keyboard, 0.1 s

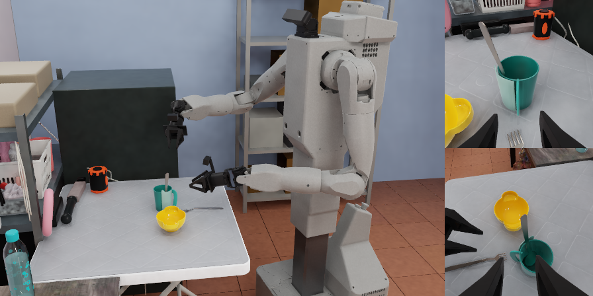R -212 662 1835, -6 55 -83, -100 1 7, 30. L -122 795 1743, -94 26 23, 24 0 97, 39. Camera 931, 0 34 94, 100 0 0

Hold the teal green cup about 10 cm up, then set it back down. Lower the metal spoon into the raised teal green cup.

esc
